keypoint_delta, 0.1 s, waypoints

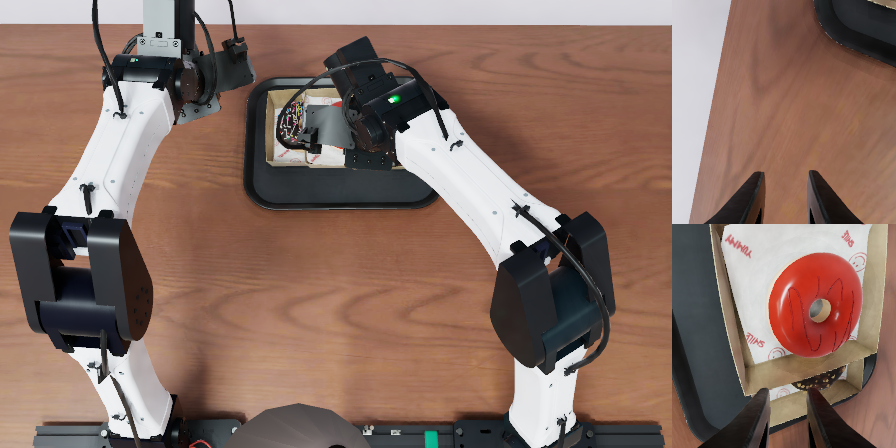R 45 746 432, -8 90 44, 7 -43 90, 19. L -206 727 514, -4 81 58, 32 56 -76, 20. Camera 890, 1 93 36, 100 -1 0

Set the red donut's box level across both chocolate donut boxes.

R539466503496498509501490514 L499500500502503496499498503
